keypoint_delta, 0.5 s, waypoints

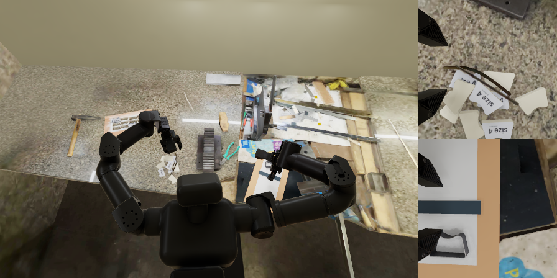R 336 1231 436, -1 100 0, 37 0 93, 61. L -237 1229 587, 6 99 -10, -94 2 -33, 63. Camera 1289, -2 88 47, 100 2 0

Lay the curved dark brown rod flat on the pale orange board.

R500500500499500496502500504 L503504509496498506489502499
